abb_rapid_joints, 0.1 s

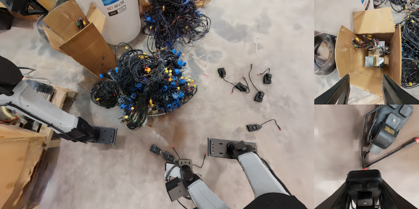R joints 123 119 35 -8 0 28, -125 -133 59, 2 -1 -100, 99 10 2, 42. L joints 25 116 133 -80 18 65, 435 472 465, 52 -10 -85, -61 -74 -29, 49. Camera 49 -2 738, 23 7 -97, 10 -99 -4
T_ROB_R: MoveAbsJ [123.3,118.6,35.2,-7.8,0.4,27.7], vmax, fine, tool0;
T_ROB_R: g_MoveTo 41.6;
T_ROB_L: MoveAbsJ [25.2,115.6,133.0,-80.5,18.4,64.8], vmax, fine, tool0;
T_ROB_L: g_MoveTo 49.5;

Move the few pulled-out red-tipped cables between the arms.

T_ROB_R: MoveAbsJ [123.4,123.2,35.9,-4.0,-0.1,28.4], vmax, fine, tool0;
T_ROB_R: g_MoveTo 0.0;
T_ROB_L: g_MoveTo 49.9;
